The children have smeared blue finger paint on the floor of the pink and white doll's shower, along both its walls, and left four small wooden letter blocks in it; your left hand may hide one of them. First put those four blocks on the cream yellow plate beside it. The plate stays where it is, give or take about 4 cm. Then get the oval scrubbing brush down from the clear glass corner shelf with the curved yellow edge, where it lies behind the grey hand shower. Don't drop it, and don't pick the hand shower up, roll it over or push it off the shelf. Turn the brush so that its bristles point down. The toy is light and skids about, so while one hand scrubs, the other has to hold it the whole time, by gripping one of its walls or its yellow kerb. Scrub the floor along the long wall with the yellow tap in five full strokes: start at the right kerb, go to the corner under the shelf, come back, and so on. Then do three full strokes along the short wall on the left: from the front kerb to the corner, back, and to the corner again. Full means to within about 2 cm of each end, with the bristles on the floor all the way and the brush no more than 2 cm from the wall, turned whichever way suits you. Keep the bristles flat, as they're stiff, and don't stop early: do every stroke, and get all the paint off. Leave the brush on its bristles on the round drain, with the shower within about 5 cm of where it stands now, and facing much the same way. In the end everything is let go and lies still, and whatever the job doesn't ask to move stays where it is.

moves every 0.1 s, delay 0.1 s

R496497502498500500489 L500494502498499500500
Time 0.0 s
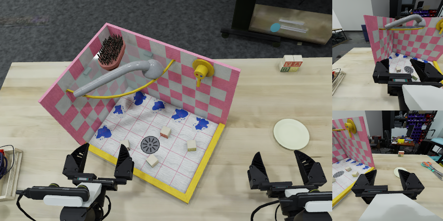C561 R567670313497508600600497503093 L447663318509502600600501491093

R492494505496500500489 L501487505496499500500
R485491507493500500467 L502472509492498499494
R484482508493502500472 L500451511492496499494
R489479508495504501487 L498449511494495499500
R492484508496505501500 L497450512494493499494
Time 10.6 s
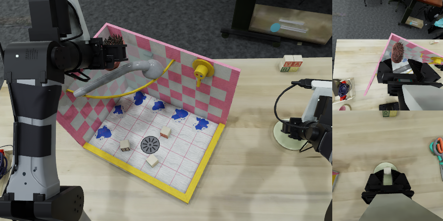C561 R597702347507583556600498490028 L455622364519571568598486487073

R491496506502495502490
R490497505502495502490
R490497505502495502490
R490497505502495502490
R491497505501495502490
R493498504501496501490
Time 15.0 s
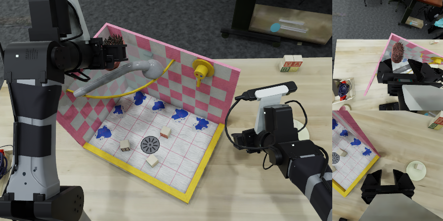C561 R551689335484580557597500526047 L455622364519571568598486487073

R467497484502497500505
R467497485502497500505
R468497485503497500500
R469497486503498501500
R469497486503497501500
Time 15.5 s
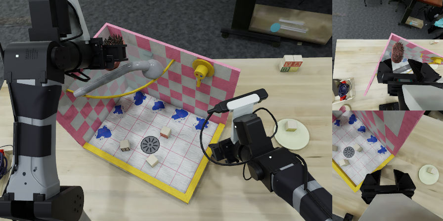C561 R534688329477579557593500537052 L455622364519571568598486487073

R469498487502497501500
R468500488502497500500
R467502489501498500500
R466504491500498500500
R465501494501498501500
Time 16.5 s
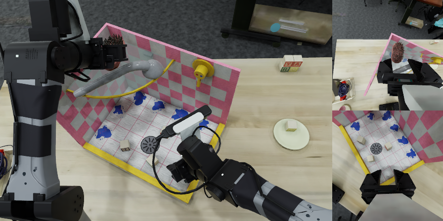C561 R500692317465579551583501556052 L455622364519571568598486487073

R464493499502497502500
R472492502502499502500
R477492502503499503500
R479492503503500503500
R481493503502500502500
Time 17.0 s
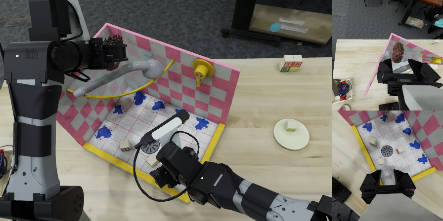C561 R488693314461579548579501562052 L455622364519571568598486487073

R483493504
R486492505502501502500
R489492505
R490492505502501502500
R488492505
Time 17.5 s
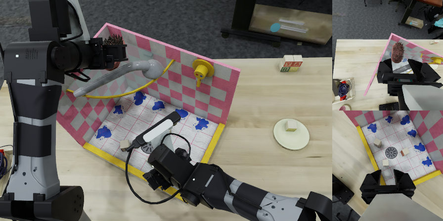C561 R483693313460579547577502564052 L455622364519571568598486487073

R487493504502500502500
R489493505
R492492506
R494492506502501502500
R494491506502501502500
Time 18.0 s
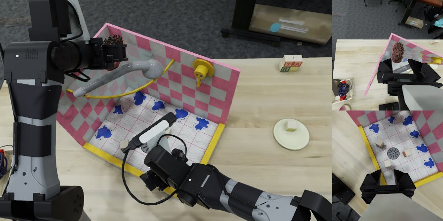C561 R481694313459579546576502565052 L455622364519571568598486487073

R495492506502502502500
R495492506502501502500
R496493505
R498496503
R500498502
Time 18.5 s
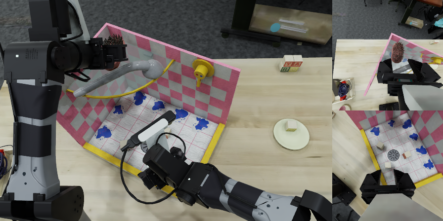C561 R479692314458577547576502564052 L455622364519571568598486487073

hold
hold
hold
R499504502500501499500
R497508504499501498500
R494516508498501497500
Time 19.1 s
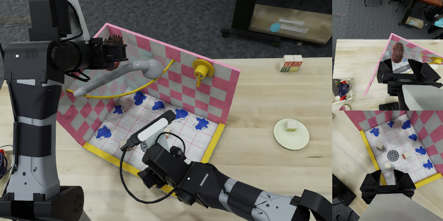C561 R479692315459577548577502564052 L455622364519571568598486487073

R492521510497501496500
R492522511497502496500
R493521511497502496500
R497512508498501498500
R500506505
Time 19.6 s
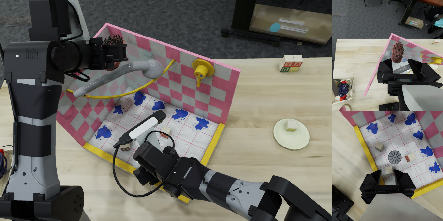C561 R475700318463581545578500563052 L455622364519571568598486487073

R502501504
R502500504
R502501503
R503502503
R502501503500501499465
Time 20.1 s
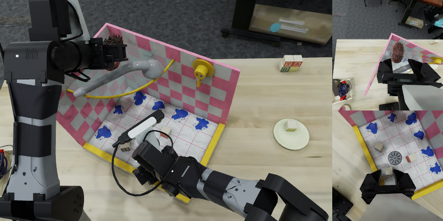C561 R475701318463581545578500563052 L455622364519571568598486487073

R501501501500500499465
R501501500500500500484
R502502499500500499491
R502502499500500499491
R502501499500500499491
R502495499
R503488499
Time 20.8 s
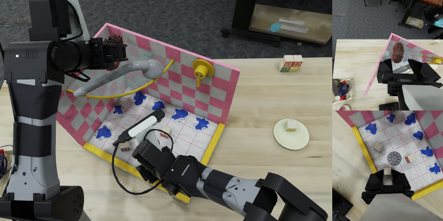C561 R475701319464581546578500562027 L455622364519571568598486487073

R508479502500502500490
R514470504502503501490
R524468508503506503490
R530466511505508504490
R540474510505509503490
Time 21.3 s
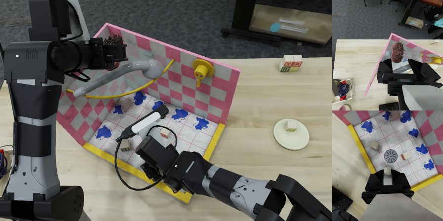C561 R480697320467583546580499560027 L455622364519571568598486487073

R546485506503509500490
R548491504502509499490
R546491504503509499490
R546489504503509500490
R546489505503509500490
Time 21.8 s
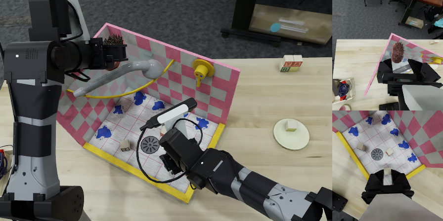C561 R497691324473581552587498549027 L455622364519571568598486487073

R546490505503509499490
R546491504503509499490
R546493503503508498490
R546493503503508498490
R546496502503507498490
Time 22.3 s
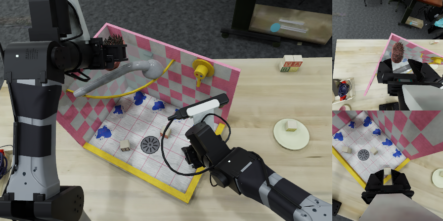C561 R515688327480579558593497536027 L455622364519571568598486487073

R545498501503506499490
R545501501503506499490
R542501501503505500490
R540502501502504500490
R538502500502503501490
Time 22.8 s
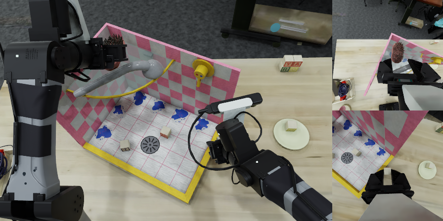C561 R535687330490578562597494522027 L455622364519571568598486487073

R537502500502502501490
R536502499502502502490
R535502499502502502490
R534503499502502502490
R533503499502502501490
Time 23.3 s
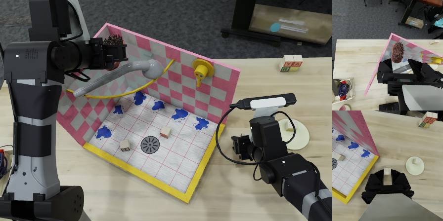C561 R554688332498576565599495510028 L455622364519571568598486487073

R532504499501501501490
R532503500502501502490
R532503500502501502490
R531505500502501502490
R530506500501501502490
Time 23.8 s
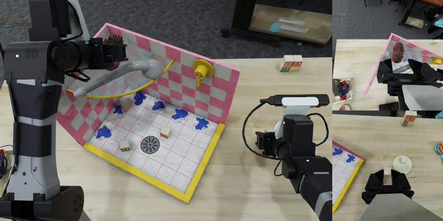C561 R573688334505574567600495498028 L455622364519571568598486487073

R527510501499501502490
R524514502498500502490
R514517509497498502490
R506516513496496503490
R499510513497495503490
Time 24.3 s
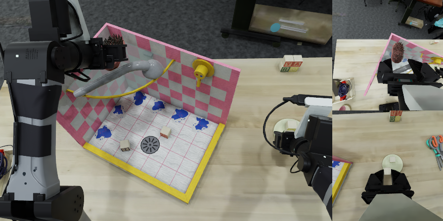C561 R586694335509577564599496490028 L455622364519571568598486487073

R497504515500496502490
R495501515500496502490
R495503514499496502490
R494502512499496502490
R493502509500496502490
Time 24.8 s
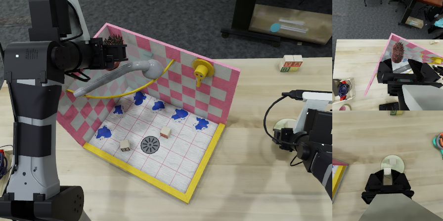C561 R588699339507580559600498491028 L455622364519571568598486487073

R493501507500496502490
R493501508500496502490
R493500510500496502490
R493500509500496502490
R493499507500496501490
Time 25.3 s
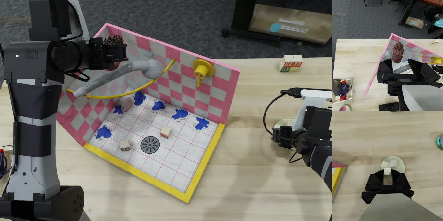C561 R588702341506582557600498492028 L455622364519571568598486487073

R492497505501496501490
R493496504502496501490
R494495504502497501490
R493495504502496501490
R493495504502496501490
R494495503502497501490
R496496503
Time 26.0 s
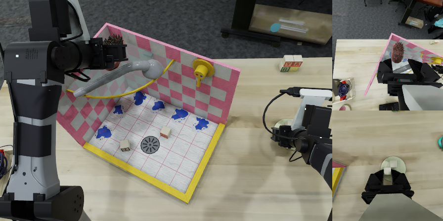C561 R587703341505582557600499493028 L455622364519571568598486487073

R497496503
R498496503
R499496502
R499497502
R499498501
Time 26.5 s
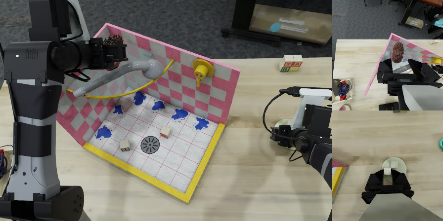C561 R587702342503582557600500495028 L455622364519571568598486487073

R500498501
hold
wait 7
R500499500500500500516
R500499500500500500516
R500499500500500500511
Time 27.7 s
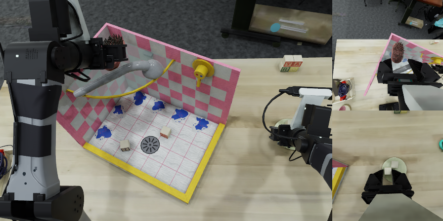C561 R586702342503582558600500495037 L455622364519571568598486487073

hold
hold
hold
R500496499
R500492498
R500481497
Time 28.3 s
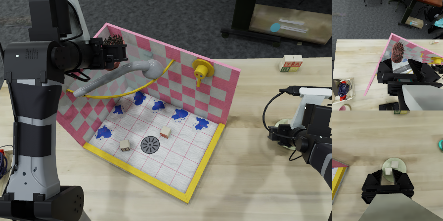C561 R586701342503582558600500495043 L455622364519571568598486487073

R500473497
R497469498
R494469498502501500500
R483480496503502500500
R474489494503503501500
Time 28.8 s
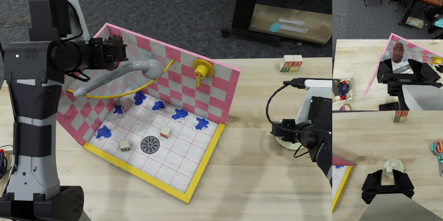C561 R584689341503581559600500496043 L455622364519571568598486487073

R467499491503505501500
R466508486502508502500
R467516482500510502500
R469518482500511501500
R471516484501512501505
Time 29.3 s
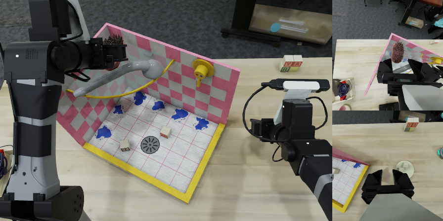C561 R566683341500574567600502499043 L455622364519571568598486487073

R473516484502513500505
R475515484502514500500
R476515485502514500500
R477514486503514500500
R478514487503514499500
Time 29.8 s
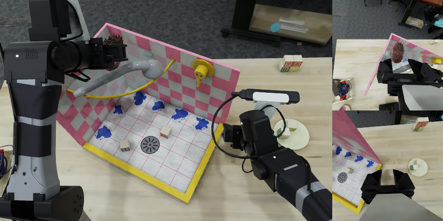C561 R547682338500569573600505495047 L455622364519571568598486487073

R479517487503514498500
R479519489503514498500
R479515491504514498500
R478511493505514498500
R475504497507513499505
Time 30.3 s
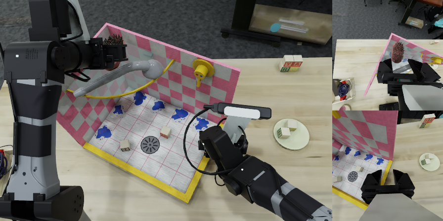C561 R530684334504565576599506490047 L455622364519571568598486487073

R474502497508513499505
R475503497508513498500
R474504497508513498500
R475505500508513498500
R474505502508513498500
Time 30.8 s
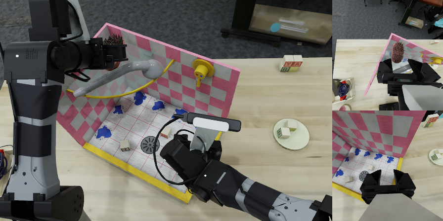C561 R512683332508559580599508485052 L455622364519571568598486487073

R475508507508515497500
R474511511507515497500
R475513514507515497500
R479513513507514497500
R485511511507512498500
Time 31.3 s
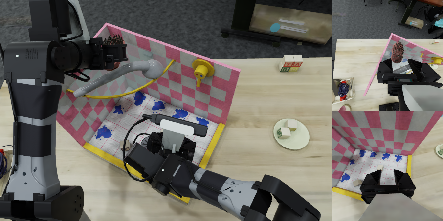C561 R497685335518556581596506474052 L455622364519571568598486487073

R489510510507511498500
R492510509506510497500
R494511508506508496500
R496512506505507496500
R498512504504506495500
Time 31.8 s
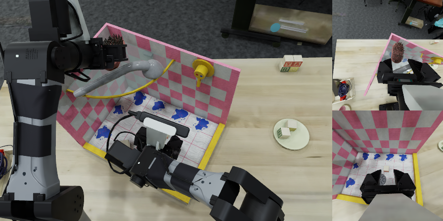C561 R489687338525554580594507466052 L455622364519571568598486487073

R499511504504505495500
R500511504504505495500
R500512504504505495500
R499513504504505495500
R501513503504504495500
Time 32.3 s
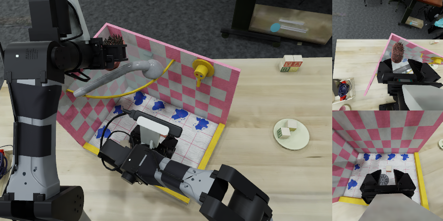C561 R486687339528553580592507463052 L455622364519571568598486487073

R503513502504504495500
R506512501504503494500
R506511501503503494500
R507511501503502494500
R506512501503502494500
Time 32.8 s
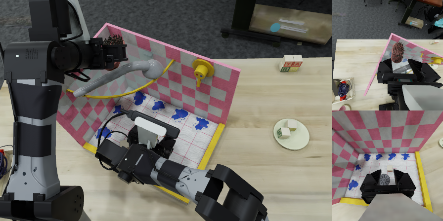C561 R485687340529552580592508461052 L455622364519571568598486487073

R506511501502502495500
R505508500502501496500
R504503500
R503501499
R503502499
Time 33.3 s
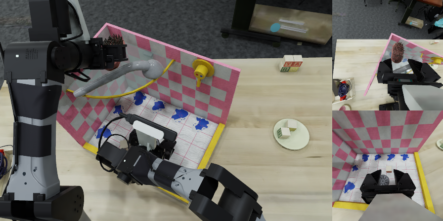C561 R486690340533549581591505460052 L455622364519571568598486487073

R502503499
R501502499
hold
hold
hold
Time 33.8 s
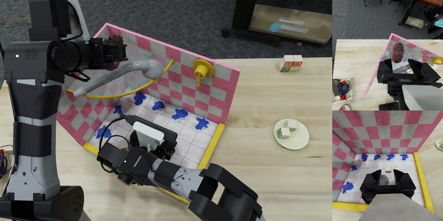C561 R487690340533548581591504460052 L455622364519571568598486487073

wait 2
R501503502499500500500
R502507504499501499500
R505516509498502498500
R507524513497503496500
R507528515497503496500
R508525518497503497500
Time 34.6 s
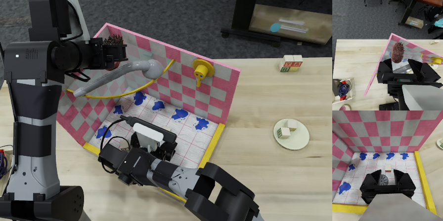C561 R488695340535549580591501459052 L455622364519571568598486487073

R504512516
R501504511
R497500508
R497500507
R497500506
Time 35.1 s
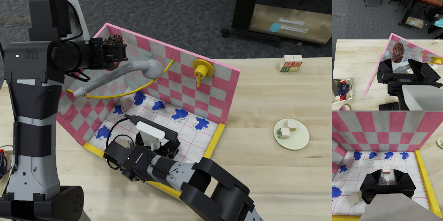C561 R490700343538549579590498457052 L455622364519571568598486487073

R497500506
R498501505499501500465
R499502504499501500465
R500502501499500500484
R502502499499500500491
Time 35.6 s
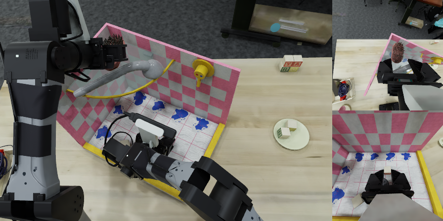C561 R489699345538549579590500457028 L455622364519571568598486487073

R502502499499500499490
R502502499499500499490
R503496499
R503489499
R509480498500499500490
R514471498
R526470495502497502490
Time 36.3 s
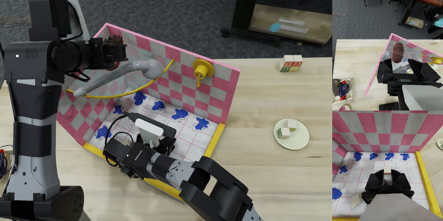C561 R491699344539549578590496457028 L455622364519571568598486487073

R532468496504496503490
R539469493504494501490
R541472492504494499490
R542476491503494497490
R541479491503493497490
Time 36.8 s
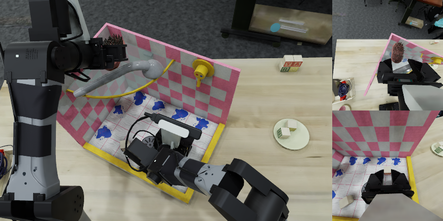C561 R504694342533548581592502461028 L455622364519571568598486487073

R541480491503493497490
R542481491502493496490
R541482491502493496490
R540483491502493497490
R539484490502492497490
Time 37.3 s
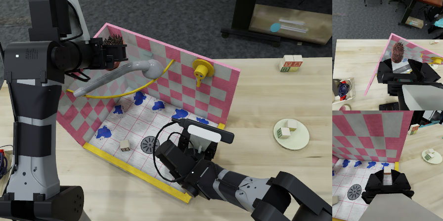C561 R522689339528544585594503467028 L455622364519571568598486487073

R539485490502492497490
R538487490502492497490
R537488490502492497490
R536489490502491497490
R535490490502491498490
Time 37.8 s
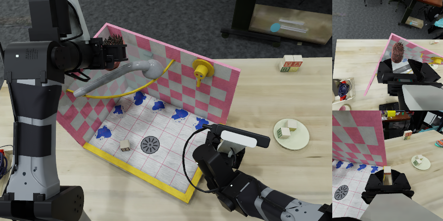C561 R539685336524540588596503473028 L455622364519571568598486487073

R534490491502490498490
R532491491502490498490
R530493493502490498490
R529496494502489498490
R528501497501490498490
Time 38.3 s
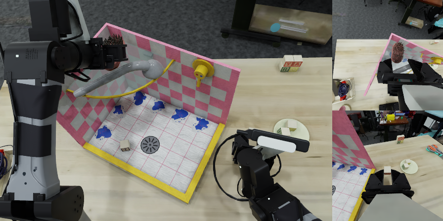C561 R558681333521538590597502477028 L455622364519571568598486487073

R526504499500489498490
R524505501500489497490
R523505502500489497490
R522505502500488497490
R522506502500488497490
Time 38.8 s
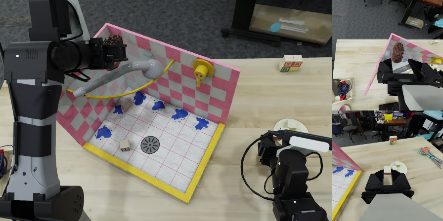C561 R577683333521538590597499478027 L455622364519571568598486487073

R521510501499488498490
R520510501499488498490
R520509502499488498490
R521505504501488497490
R519501509502488497490
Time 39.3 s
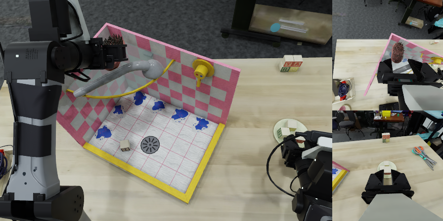C561 R594689332520542589598496480027 L455622364519571568598486487073

R518496514503488497490
R509498519502488499490
R502501521501489500490
R496500519501491500490
R496498517501493500490
